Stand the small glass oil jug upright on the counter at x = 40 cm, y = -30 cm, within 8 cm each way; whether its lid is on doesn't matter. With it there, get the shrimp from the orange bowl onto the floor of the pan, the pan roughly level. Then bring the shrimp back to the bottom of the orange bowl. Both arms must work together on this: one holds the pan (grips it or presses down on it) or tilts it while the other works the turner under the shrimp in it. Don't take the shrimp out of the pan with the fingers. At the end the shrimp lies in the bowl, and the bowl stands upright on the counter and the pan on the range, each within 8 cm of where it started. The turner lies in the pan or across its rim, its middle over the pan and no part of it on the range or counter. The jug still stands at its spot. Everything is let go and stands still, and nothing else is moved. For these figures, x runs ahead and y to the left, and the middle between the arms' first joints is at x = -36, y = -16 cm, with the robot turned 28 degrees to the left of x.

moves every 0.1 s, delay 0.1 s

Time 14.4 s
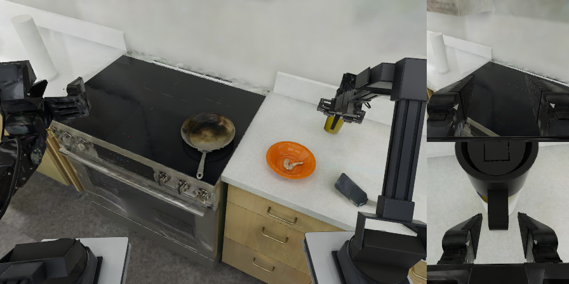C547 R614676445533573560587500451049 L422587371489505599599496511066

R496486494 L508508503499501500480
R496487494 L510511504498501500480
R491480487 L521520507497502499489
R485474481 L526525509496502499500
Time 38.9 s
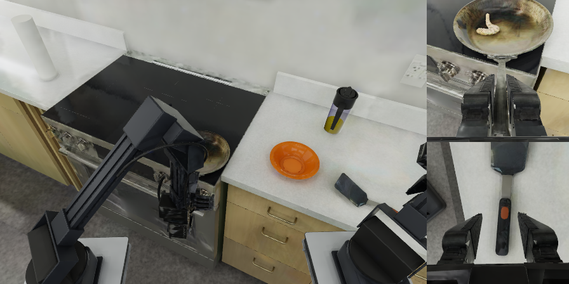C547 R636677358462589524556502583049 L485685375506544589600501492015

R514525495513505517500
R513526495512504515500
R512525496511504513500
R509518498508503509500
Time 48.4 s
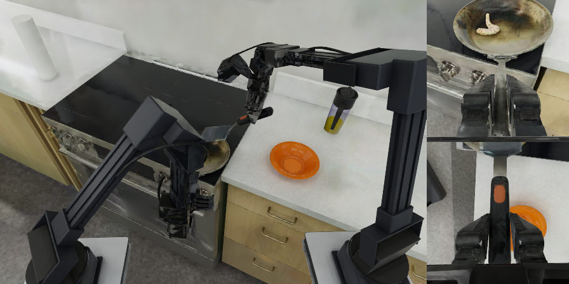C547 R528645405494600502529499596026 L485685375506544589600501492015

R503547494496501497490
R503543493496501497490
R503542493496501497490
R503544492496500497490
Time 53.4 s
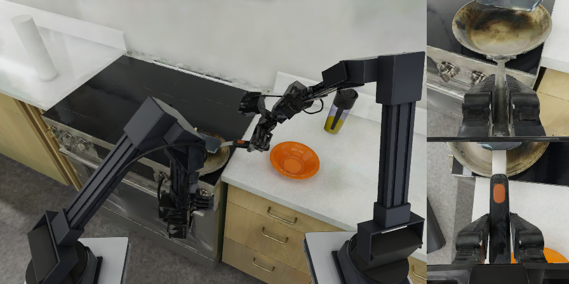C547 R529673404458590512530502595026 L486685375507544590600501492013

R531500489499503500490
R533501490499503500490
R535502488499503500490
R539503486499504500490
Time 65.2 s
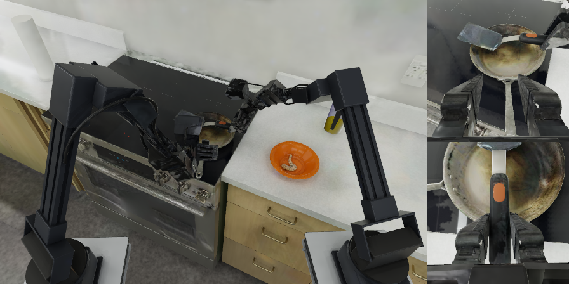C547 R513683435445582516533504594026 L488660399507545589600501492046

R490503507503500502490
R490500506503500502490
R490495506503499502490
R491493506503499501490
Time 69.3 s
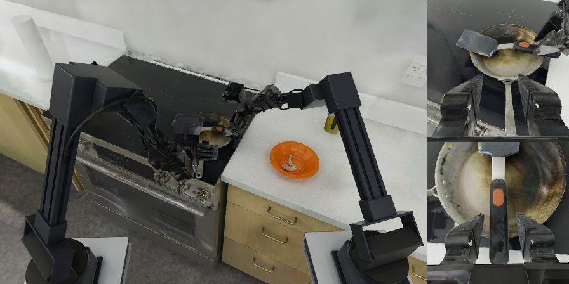C547 R510685438443580518533502594044 L488660399507545589600501492046

R508464494
R514461492
R519457491
R524456491
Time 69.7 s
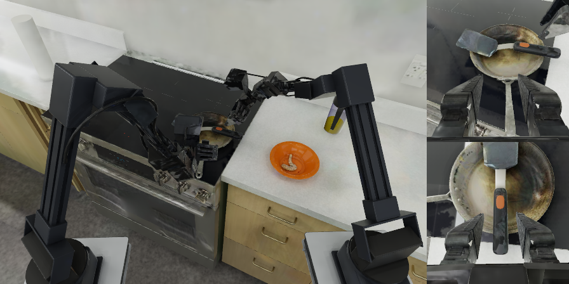C547 R511671436443580518532501595044 L488660399507545589600501492046

R518472492
R510489495
R503502495
R501503495
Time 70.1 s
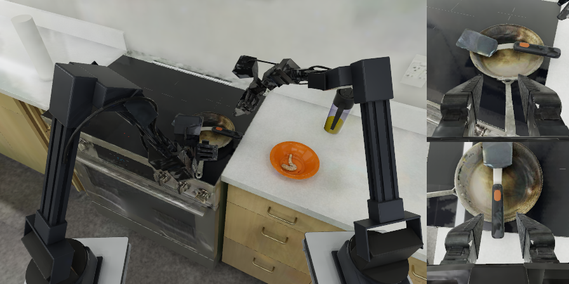C547 R517661436443580519533501594044 L488660399507545589600501492046

R500503495
R500503496
R500502498
R500501498
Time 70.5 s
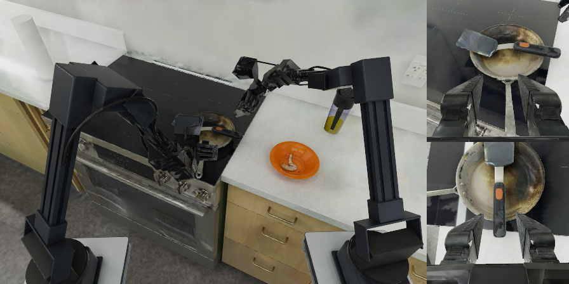C547 R517662435443580518533502594044 L488660399507545589600501492046

hold
hold
hold
hold
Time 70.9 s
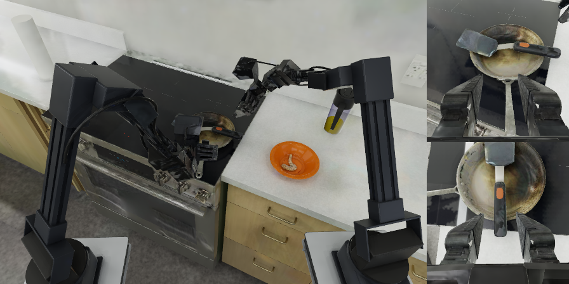C547 R517662435443580518533502594044 L488660399507545589600501492046

hold
hold
hold
hold
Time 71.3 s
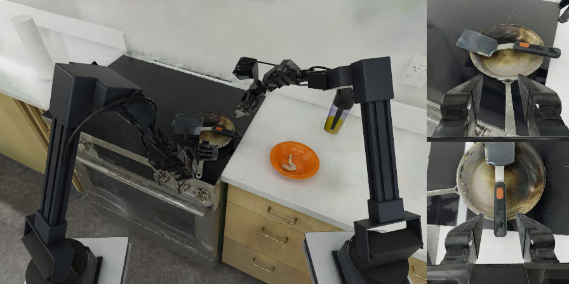C547 R517662435443580518533502594044 L488660399507545589600501492046

hold
hold
hold
hold
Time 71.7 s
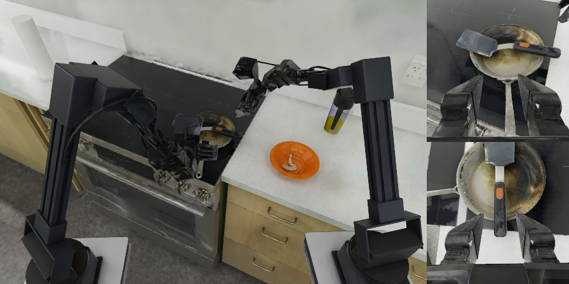C547 R517662435443580518533502594044 L488660399507545589600501492046

done
